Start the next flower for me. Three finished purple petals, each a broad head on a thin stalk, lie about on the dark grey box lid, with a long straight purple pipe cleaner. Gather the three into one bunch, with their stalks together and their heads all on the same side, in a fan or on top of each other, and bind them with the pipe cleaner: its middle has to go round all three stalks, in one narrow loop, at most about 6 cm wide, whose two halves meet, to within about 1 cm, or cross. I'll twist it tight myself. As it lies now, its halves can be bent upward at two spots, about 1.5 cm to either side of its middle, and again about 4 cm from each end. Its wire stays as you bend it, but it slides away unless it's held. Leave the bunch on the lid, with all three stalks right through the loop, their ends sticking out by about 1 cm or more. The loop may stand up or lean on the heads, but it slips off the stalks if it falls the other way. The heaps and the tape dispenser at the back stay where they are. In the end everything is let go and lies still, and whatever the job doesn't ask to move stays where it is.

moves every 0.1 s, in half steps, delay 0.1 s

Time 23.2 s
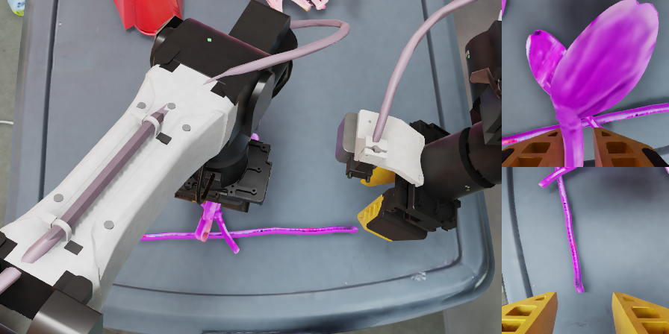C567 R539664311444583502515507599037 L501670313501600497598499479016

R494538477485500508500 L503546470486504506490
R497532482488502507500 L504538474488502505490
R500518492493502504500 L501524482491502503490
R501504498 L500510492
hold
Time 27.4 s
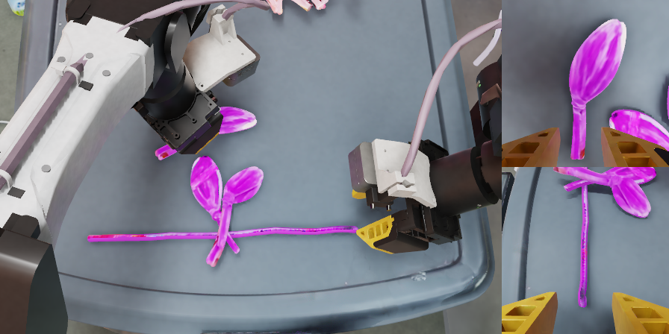C567 R538669308429571497495500600037 L493672335516598511566498425027

L484484504
L484484504
L488480505
L494476505507502498500
L501476502507502498500
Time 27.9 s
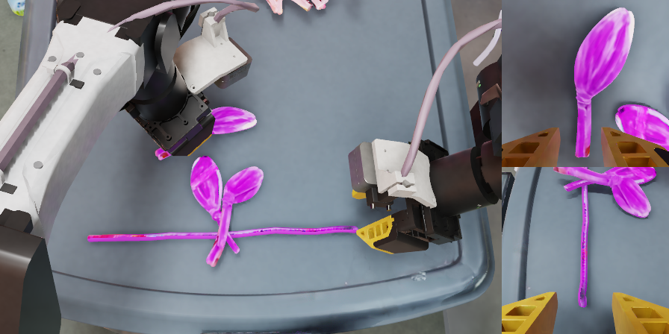C567 R538669308429571497495500600037 L491672336517598511566497425027

L502484501
L502496501
L501506498
L501508498
L501508498
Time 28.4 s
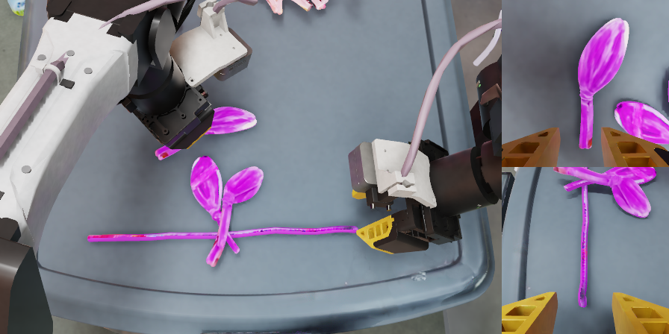C567 R538669308429571497495500600037 L491669336518597514566499424027

L501506498
L500506500
L500506500
L500504500
L500506500
L500504500
L500504500
L500504500
L500504500
L500504500
L500504500
L500504500
L502522499498502501500
L503538497
L504548495498504501500
L500552487495504503500
L500546487495504503500
L499542489495504503500
L498538491495502503500
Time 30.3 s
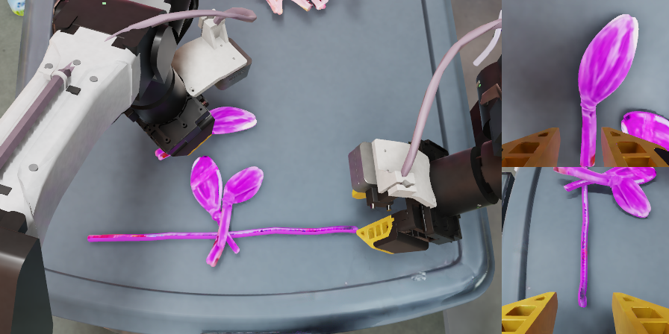C567 R538669308429571497495500600037 L491674337518597515565500424027

L498538491495502503500
L498540491493502502500
L499542489493502502500
L501540490493502502500
L499538489493502502500
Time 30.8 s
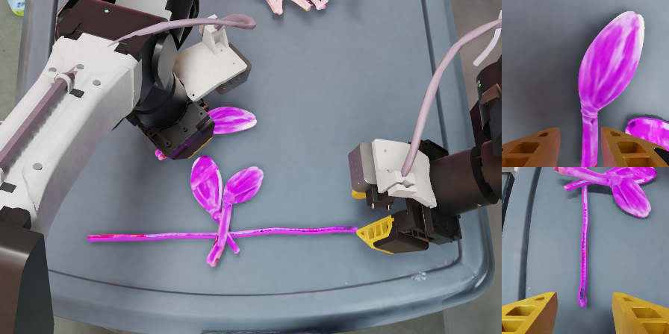C567 R538669308429571497495500600037 L491677337519597516565500424027

L499534489493502502500
L499532489493502502500
L499530489493502502500
L499530489493502502500
L501528490495502503500
L501528490495502503500
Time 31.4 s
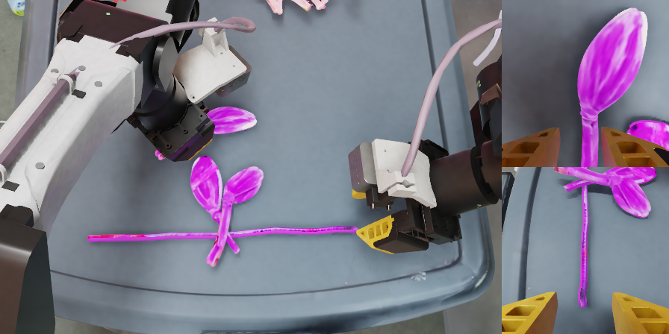C567 R538669308429571497495500600037 L491678337518597515565500424027

L498524491
L498518493
L498516493
L497514495
L497514495
L497514495498500501473
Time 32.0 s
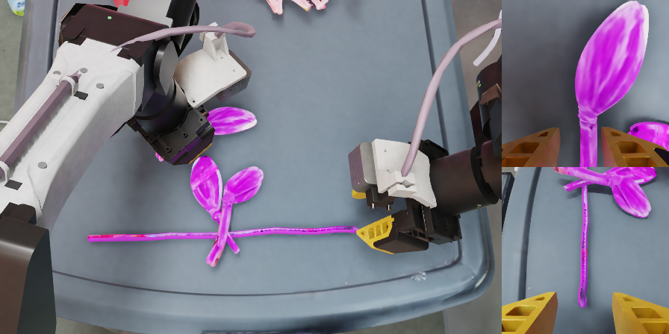C567 R538669308429571497495500600037 L491679336519597514564499423027

L497512495498500501473
L491512503501498504488
L491512502500498506489
L491512502501498504489
L491466503
L491422502
L495416503498484506490
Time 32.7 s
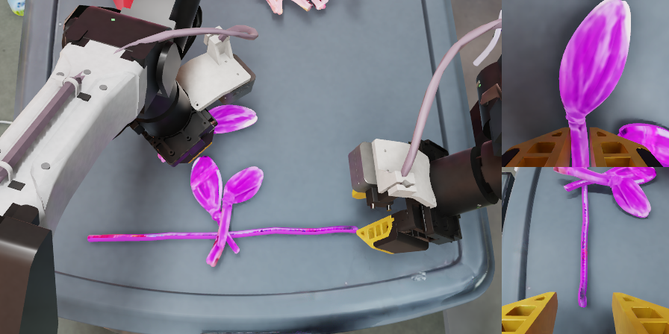C567 R538669308429571497495500600037 L491679332518598507564494423011

L504418520506470502490
L508432515506456500490
L511446499500450500490
L520446483499446502490
L526442476499444502490
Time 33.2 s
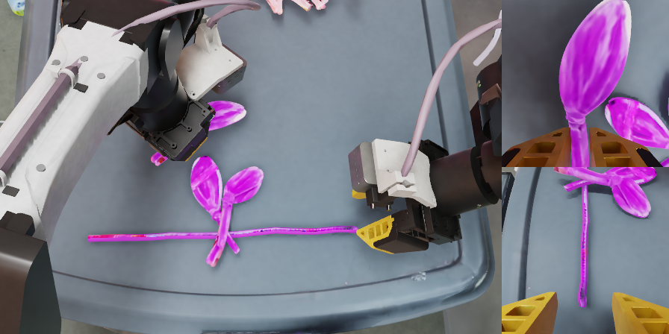C567 R538669308429571497495500600037 L491674331513599506578493438011

L526440468501444502490
L524432463504442501490
L522424463508442500490
L524416468513440500490
L528418471513440500490
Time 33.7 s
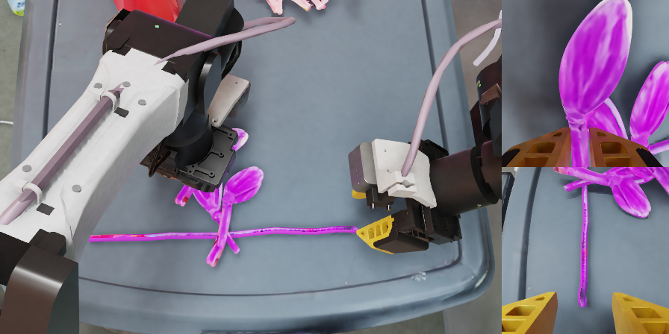C567 R538669308429571497495500600037 L495676320507600500594494466011

L528426471512440502490
L525434472512440502490
L523438473512440502490
L518440480514440502490
L517440486516440501490
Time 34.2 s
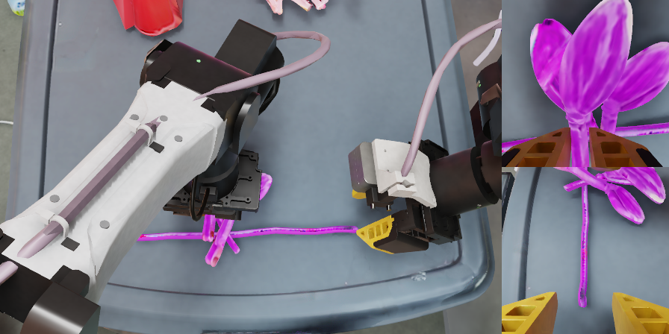C567 R538669308429571497495500600037 L500675310501600498600499497011

L514444494516440501490
L513450498514440502490
L511456503513456500490
L510462507513472498490
L510468507512484495490
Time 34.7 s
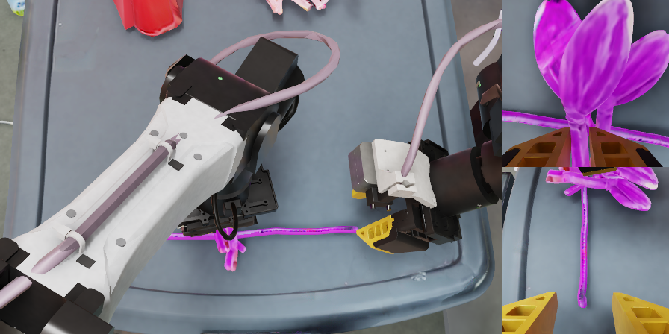C567 R538669308429571497495500600037 L500675308497600500597503525011

L508470507511492497490
L508472507511494497490
L508476507509494497490
L508478507509494497490
L508478507509496497490
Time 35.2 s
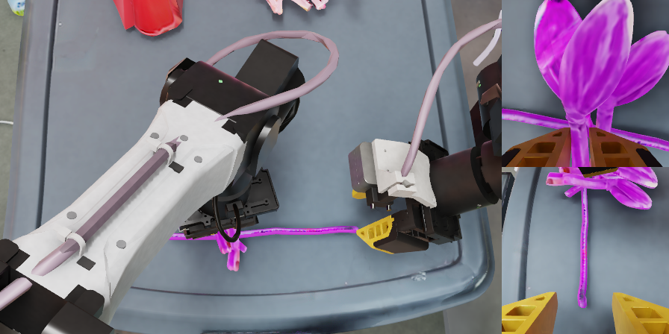C567 R538669308429571497495500600037 L500676308497600501596503527011

L508478507509496497490
L508478507509496497490
L508478507509496497490
L508478507509496498490
L508478507507496498490
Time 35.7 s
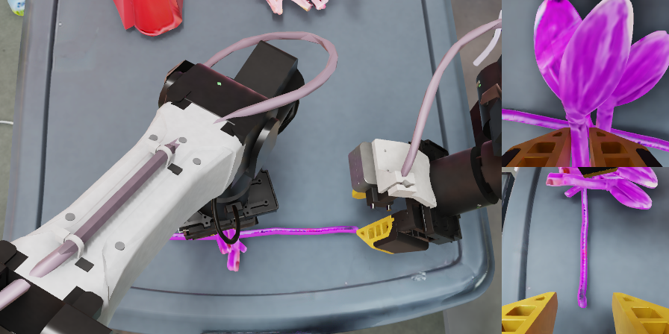C567 R538669308429571497495500600037 L500676308497600501596502527011

L508478507507496498490
L508478507509496498490
L508478507509496498490
L508456507507496498490
L508434507507496498490
L514436508509482497490
L523442515514470496490
L525450516514460494490
L523454513514456496490
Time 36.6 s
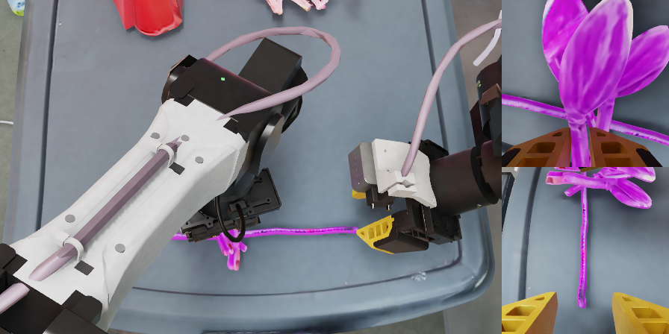C567 R538669308429571497495500600037 L501673307496600500593504536011

L521458515513452498490
L521462515513450498490
L518464516513464498490
L512466514511476499490
L509464517511486499490
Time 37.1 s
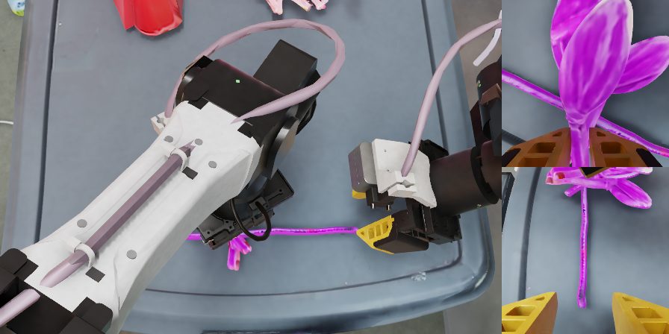C567 R538669308429571497495500600037 L503673306496600500583503556011

L507462517511492499490
L507462517513494498490
L507462517513496500490
L508466515511496499490
L507468512509498498490
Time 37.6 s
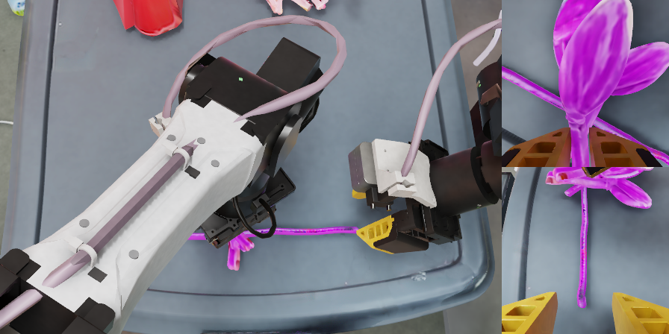C567 R538669308429571497495500600037 L503671308496600502581502559011

L502478507505498497490
L499484502
L499484502
L499486502
L499486502
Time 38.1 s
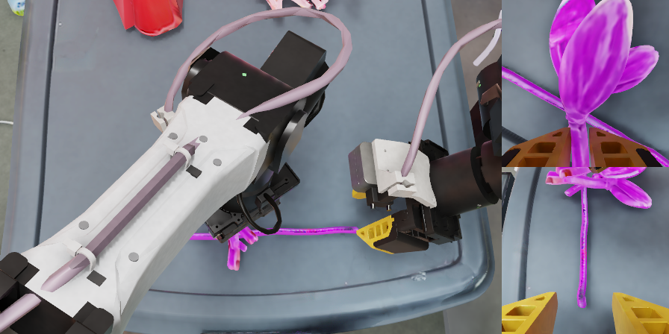C567 R538669308429571497495500600037 L504670308496600503580502559011

L499488502
L500494500
hold
hold
hold
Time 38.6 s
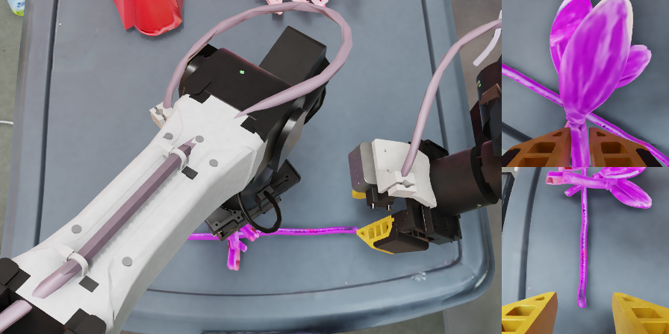C567 R538669308429571497495500600037 L504668308496600504580500559011

L500510500
L502516499
L501522496
L502528494
L500530492
L498534487
L500536487
L498534487
